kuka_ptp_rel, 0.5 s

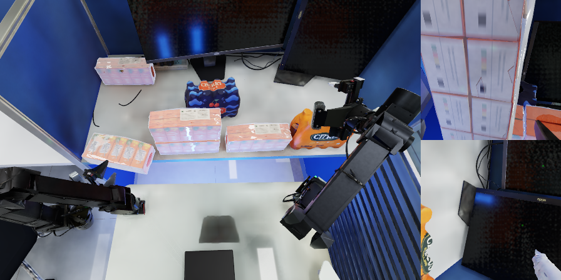R joints -46 41 67 -70 -48 -125, 211 -324 319, 85 15 -50, 50 8 86, 87. L joints 105 124 32 -73 56 78, 124 390 46, 93 -31 -18, 18 -3 98, 84. Camera -181 38 828, 47 -2 -88, -3 -100 1

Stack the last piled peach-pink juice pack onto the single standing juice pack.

R: GRIP(87.6)
L: PTP_REL {A1 -11.48, A2 12.74, A3 -0.39, A4 0.49, A5 12.30, A6 11.21}
L: GRIP(85.2)
